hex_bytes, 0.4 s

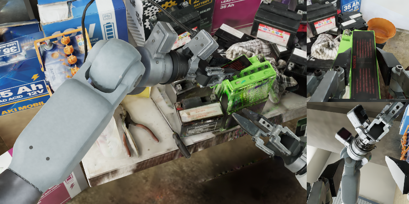R 169 788 418, -79 -32 52, -15 93 34, 61. L 169 831 557, 80 50 33, 45 -14 -88, 34. Camera 1108, 0 87 49, 100 0 0

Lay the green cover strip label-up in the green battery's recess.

80080080080080080066179C8088C380A725906FFF
